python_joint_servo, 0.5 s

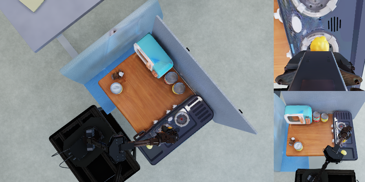R joints -38 32 -13 1 71 -32, 326 -249 68, -1 1 -100, -13 -99 -1, 49. Camera 322 -1 1112, 3 3 -100, 75 -66 0
arm.servo_j([-0.657, 0.565, -0.222, 0.022, 1.235, -0.555])
arm.gripper.move(0.049)

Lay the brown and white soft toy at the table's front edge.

arm.servo_j([-0.513, 0.348, -0.031, -0.026, 1.219, -0.366])
